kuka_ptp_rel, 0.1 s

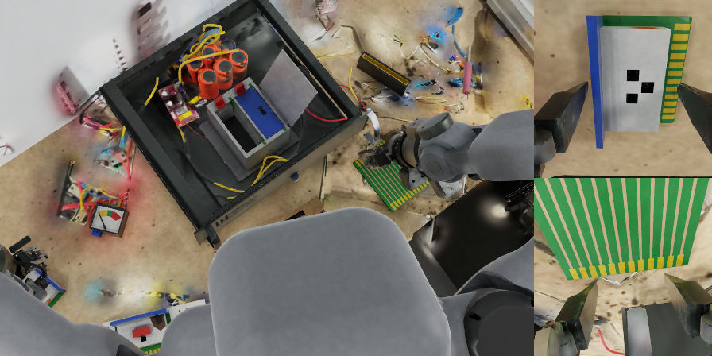R joints -140 -31 57 112 -79 6 -21, 403 -248 19, 39 20 -90, -44 90 0, 60. L joints 116 54 -8 -112 4 -6 -2, 249 453 36, 0 1 -100, -65 76 1, 73. Camera 4 45 1293, 28 -5 -96, -19 -98 0

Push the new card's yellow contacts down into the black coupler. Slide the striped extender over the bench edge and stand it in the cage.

R: PTP_REL {A1 -0.43, A2 -0.31, A3 0.15, A4 -0.32, A5 0.08, A6 -0.30, A7 0.01}
R: GRIP(60.3)
L: PTP_REL {A1 0.40, A2 -0.14, A3 -0.18, A4 0.22, A5 0.01, A6 0.14, A7 -0.01}
L: GRIP(73.7)
